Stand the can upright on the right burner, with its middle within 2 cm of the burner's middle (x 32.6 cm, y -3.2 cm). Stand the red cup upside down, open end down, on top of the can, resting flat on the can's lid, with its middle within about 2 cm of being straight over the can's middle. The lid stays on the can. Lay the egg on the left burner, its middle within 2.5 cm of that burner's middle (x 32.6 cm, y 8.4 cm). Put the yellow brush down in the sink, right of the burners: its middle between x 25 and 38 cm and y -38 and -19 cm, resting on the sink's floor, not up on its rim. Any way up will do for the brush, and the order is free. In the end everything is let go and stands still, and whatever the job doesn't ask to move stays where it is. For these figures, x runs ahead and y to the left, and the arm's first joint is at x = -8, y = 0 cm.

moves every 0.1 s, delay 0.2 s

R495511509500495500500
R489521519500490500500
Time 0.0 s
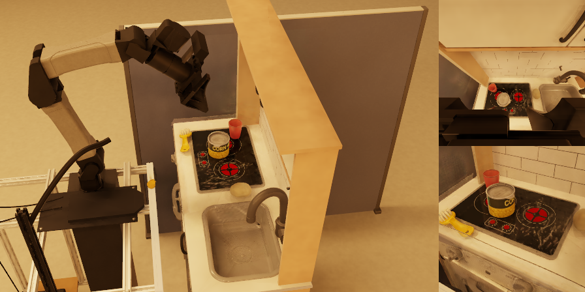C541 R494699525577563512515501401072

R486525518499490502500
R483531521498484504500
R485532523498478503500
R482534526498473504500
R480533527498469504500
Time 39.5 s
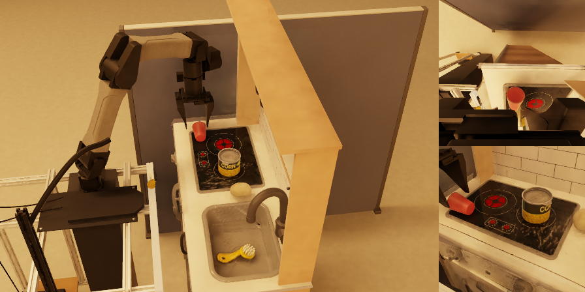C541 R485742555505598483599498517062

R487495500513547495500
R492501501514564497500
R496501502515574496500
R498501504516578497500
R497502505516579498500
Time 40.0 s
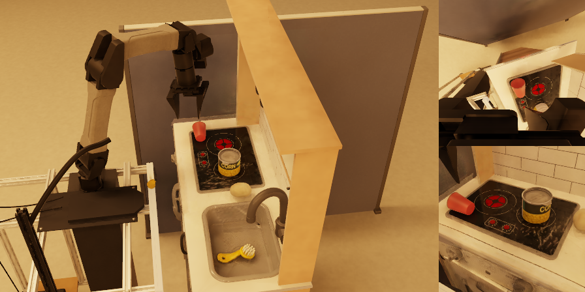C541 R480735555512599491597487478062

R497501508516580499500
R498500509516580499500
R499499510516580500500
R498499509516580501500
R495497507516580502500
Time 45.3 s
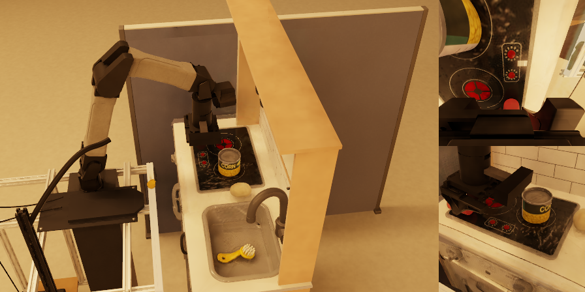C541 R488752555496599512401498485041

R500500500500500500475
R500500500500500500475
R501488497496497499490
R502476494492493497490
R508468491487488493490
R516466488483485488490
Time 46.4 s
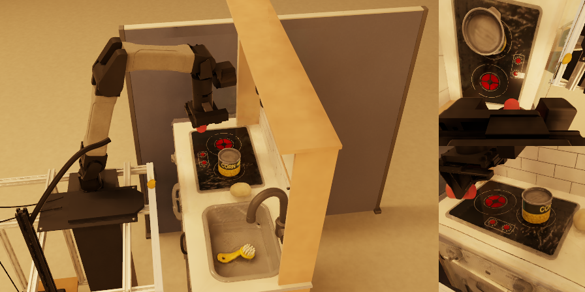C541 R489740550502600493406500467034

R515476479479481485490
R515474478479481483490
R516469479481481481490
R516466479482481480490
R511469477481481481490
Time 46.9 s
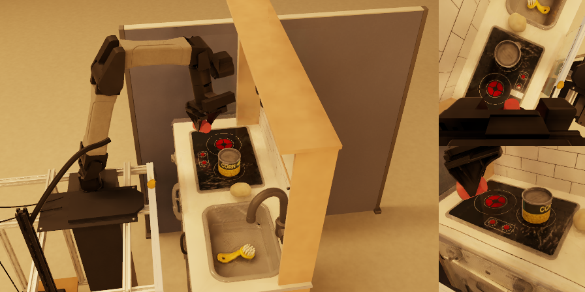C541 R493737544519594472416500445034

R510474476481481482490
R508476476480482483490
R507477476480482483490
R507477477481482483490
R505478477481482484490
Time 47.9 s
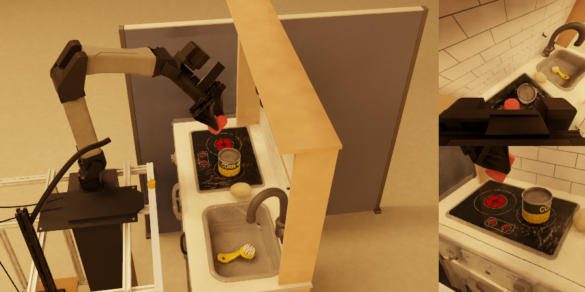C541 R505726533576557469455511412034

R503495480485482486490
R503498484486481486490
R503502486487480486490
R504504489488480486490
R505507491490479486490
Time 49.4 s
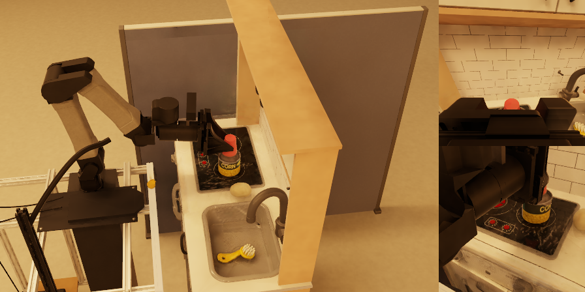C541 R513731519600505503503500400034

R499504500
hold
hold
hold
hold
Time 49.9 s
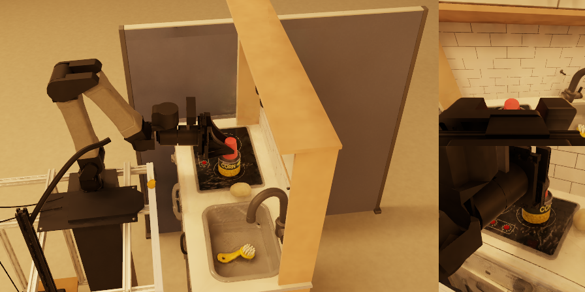C541 R513733519600503506506500400034

hold
hold
hold
R500499500500500500540
R500499500500500500540
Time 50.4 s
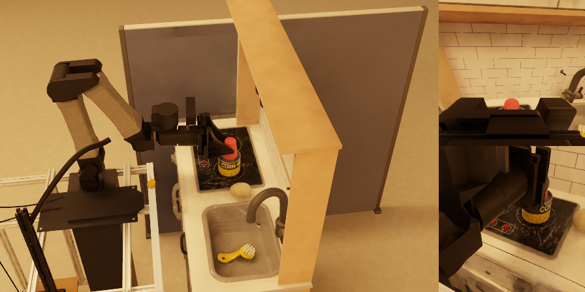C541 R513733519600503506506500400034

R500499500500500500536
R500499500500500500514
hold
hold
hold
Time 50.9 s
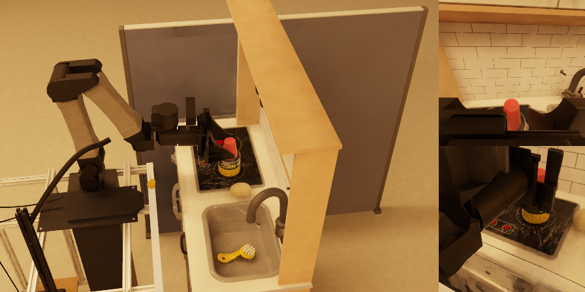C541 R513733519600503506506500400075

R488487499
R476476497
R473463487499496502500
R478459478499492505500
R492465472498487509500
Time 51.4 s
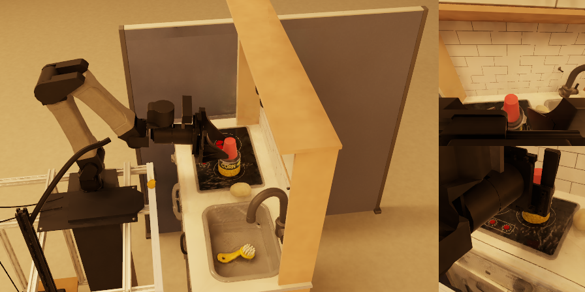C541 R507732517599509506506500400074

R506462475497482508500
R518472480496478509492
R525487483495476511492
R529502489494478511500
R529505492493482507500
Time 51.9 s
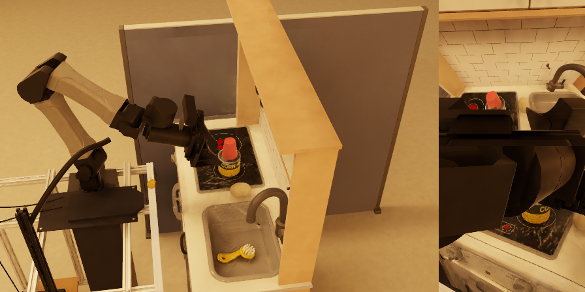C541 R504726502593533516515503401065

R527504494493485504500
R524501493493489502500
R519497493494492500500
R515497494495495498500
R513499493496496498500
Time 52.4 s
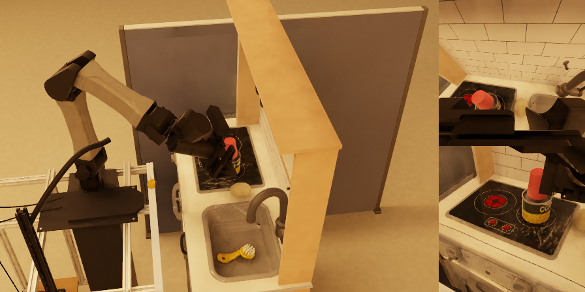C541 R512733498582549531533504406065

R513501493497497499500
R513500493498498499500
R512499494
R511499494498498499500
R512500493498498499500
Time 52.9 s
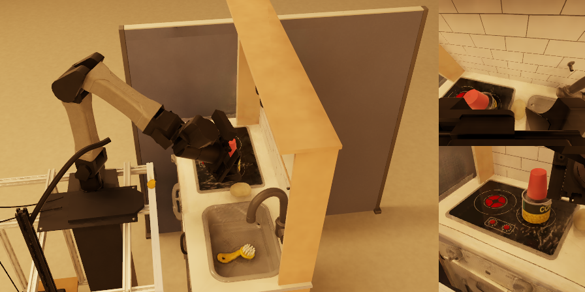C541 R515736497580551532537502407065

R512498494498498499500
R510496495498499498500
R508494497498499498500
R508493497498499498500
R508493497498499498500
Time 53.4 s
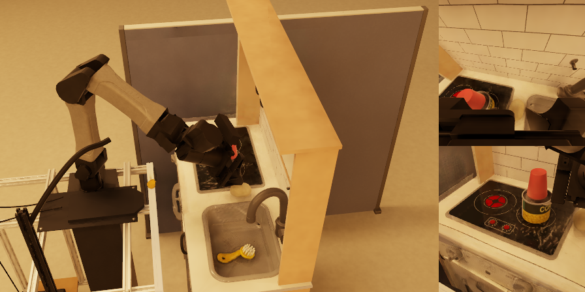C541 R516738496579552533538502407065

R508493497
R507494498
R504498499
hold
hold
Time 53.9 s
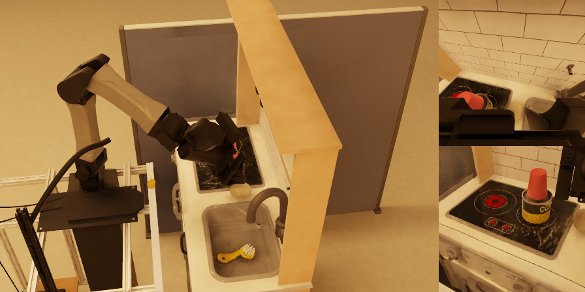C541 R518736495579551533538500408065

hold
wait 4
R501509500
R503518499
R503525499
R499531500
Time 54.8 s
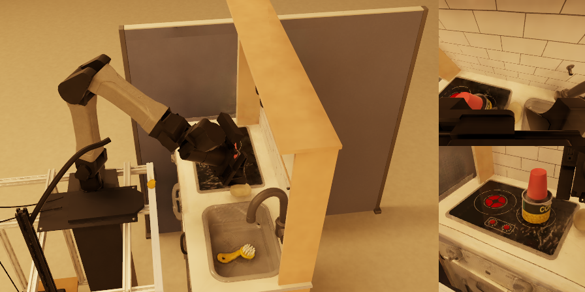C541 R519737495580551533538499408065

R495533502502501503500
R494531503502501503500
R492523503502501504500
R492520503502501504500
R493519502502501503500
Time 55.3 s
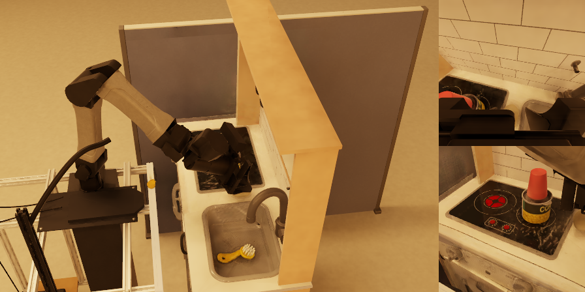C541 R521743494581549532538498408065

R494521502502501503500
R493523502502501504500
R493523503502501504500
R493520503502501503500
R492517503502501503500
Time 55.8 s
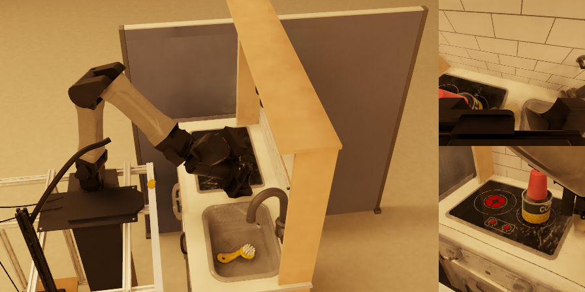C541 R522746493581549532538498408065

R491515503502501503500
R491513503502501503500
R491512503502501503500
R491512503502501503500
R493509503501501503500
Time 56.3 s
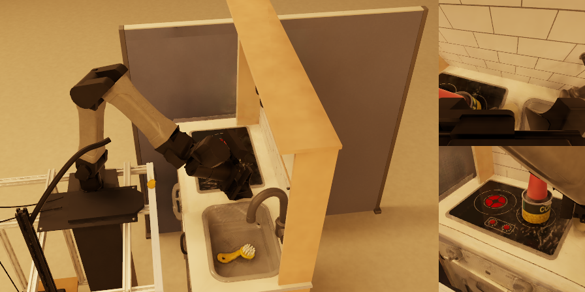C541 R522748493581549532538498408065

R497504502
hold
hold
hold
hold
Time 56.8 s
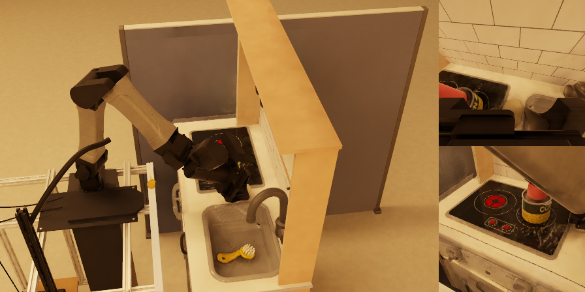C541 R520751494580551533538500408065

hold
hold
hold
hold
hold
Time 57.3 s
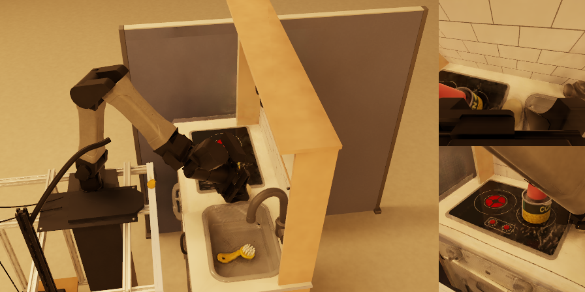C541 R520751494580551532537500407065

R500499500500499500460
R500499500500499499460
R500499500500499499460
R500499500501499500470
R500499501501499500470
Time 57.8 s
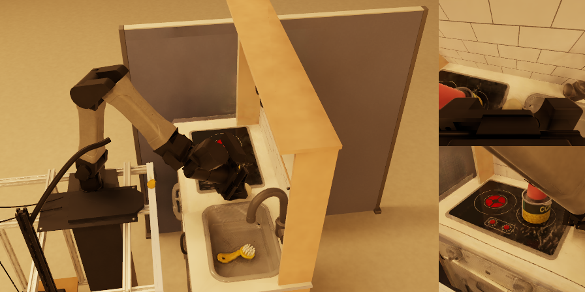C541 R520751494580551532537500407042

R500499501500499499470
R500483503
R500466504
R502444508500501498490
R510424510499502493490
R514412517497504490490
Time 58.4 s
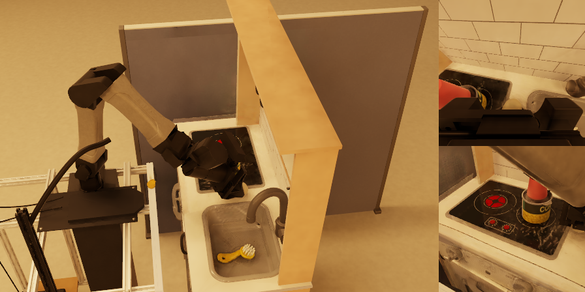C541 R517750495576555533537504407042

R512413523497506490490
R507425532498508493490
R503434536499510495490
R501449537499512496490
R500459534499513495490
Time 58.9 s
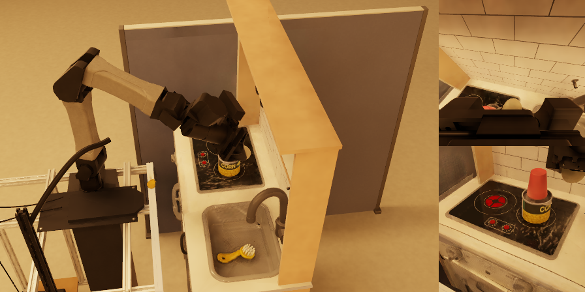C541 R519724506579552532537501407042

R499468528499513496490
R497480527500513497490
R495488528500513497490
R495492524500512497490
R492506521499511498490
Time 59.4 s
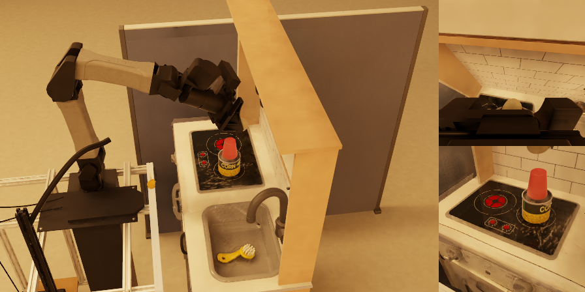C541 R517716524582551526530500405042

R492518518499511499490
R490525519499510500490
R490528517500510500490
R491529514500509499490
R491531512500509500490
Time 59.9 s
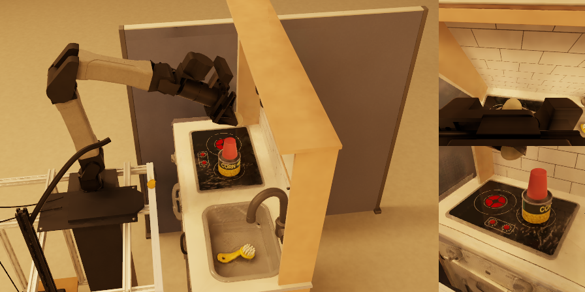C541 R514723537584551520524499403042

R491535510500508500490
R494535509500507500490
R495536506499506502490
R495533505499505503490
R497520502499504501490
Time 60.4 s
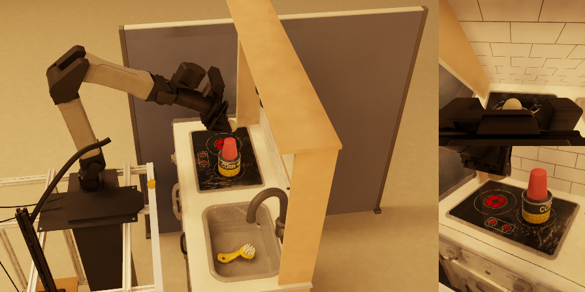C541 R511736543585549516518499402042

R498515502499504500490
R499513502500503500490
R499516503
R498517502
R498514502
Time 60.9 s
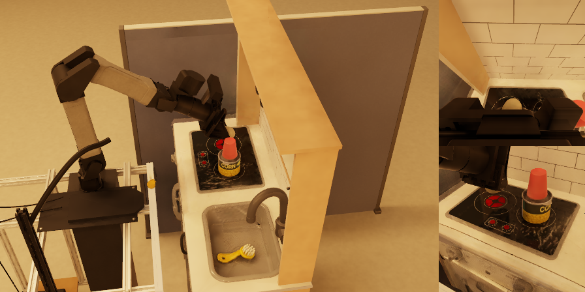C541 R509743545585550514516499401042

R498512502
R499512502
R499512503
R498511502
R498508501
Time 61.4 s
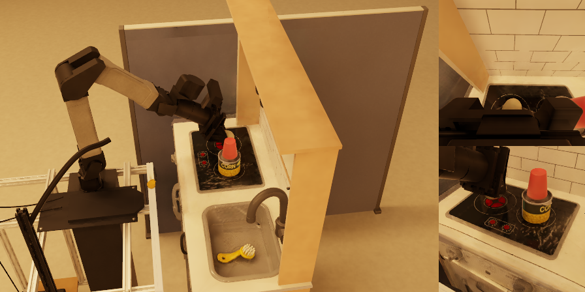C541 R509747546585551513516499401042

R499505500
R500503500
R500503500
R500503500
R500503500
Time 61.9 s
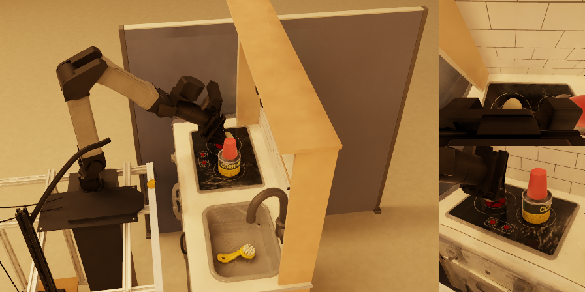C541 R509749546585551513516499401042

R500502500
hold
hold
hold
hold
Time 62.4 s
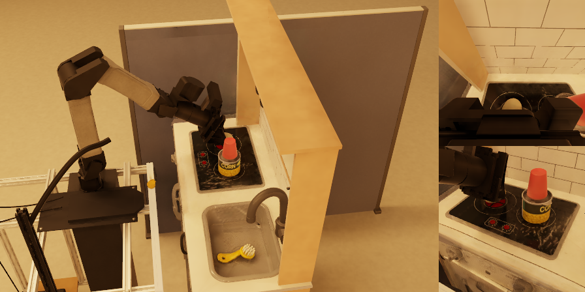C541 R509750546585551512514499401042

R500500500500500500522
R500500500500500500522
R500500500500500500521
hold
hold
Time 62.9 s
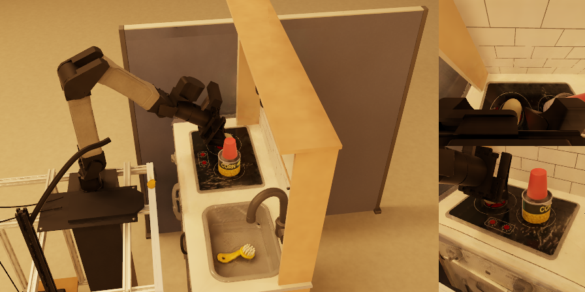C541 R509749546585551512514499401064

hold
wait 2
R494487498
R487474495
R477455493
R473436494502500494500
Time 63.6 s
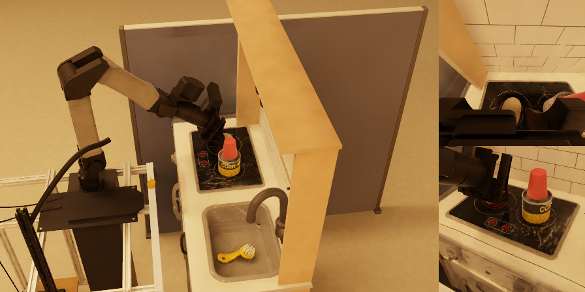C541 R507750545583554511514498401064

R476435494503500492500
R481441493503501492500
R492457495503501493500
R500469499503501494500
R504478501502500496500
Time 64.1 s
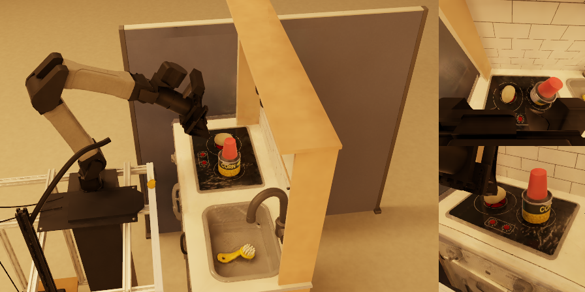C541 R494736541583555511515497401064

R503482501502500497500
R504481501502500496500
R504481502502500496500
R504483501502500496500
R502488500502500497500
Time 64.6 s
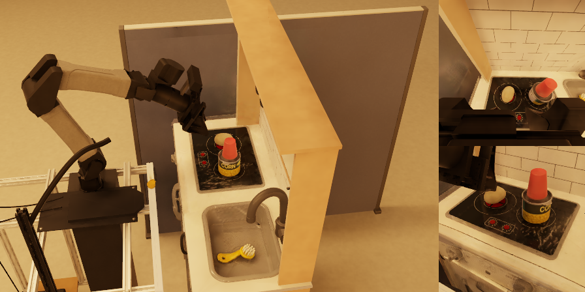C541 R494733541584554511514497401064

R500494500
hold
hold
hold
hold
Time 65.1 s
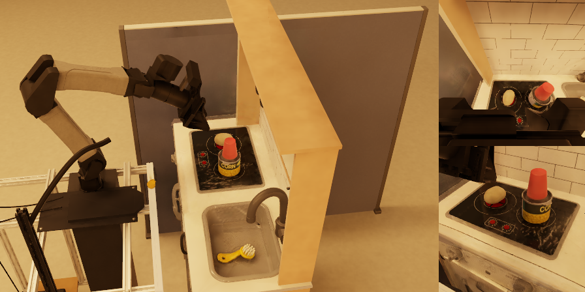C541 R495729542585551511514498401064

hold
hold
hold
hold
hold
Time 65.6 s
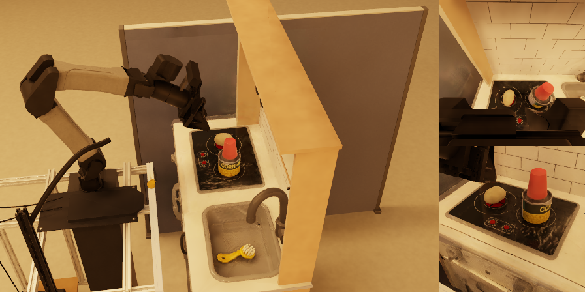C541 R495729542585551511514499401064

hold
hold
hold
hold
hold
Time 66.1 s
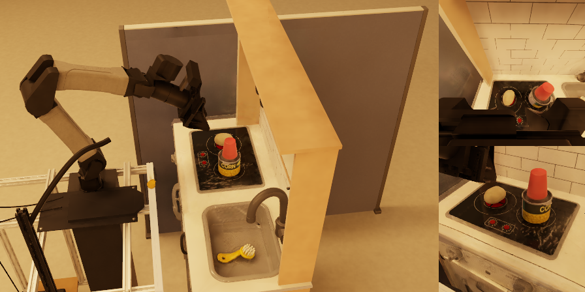C541 R495729542585551511514499401064

done
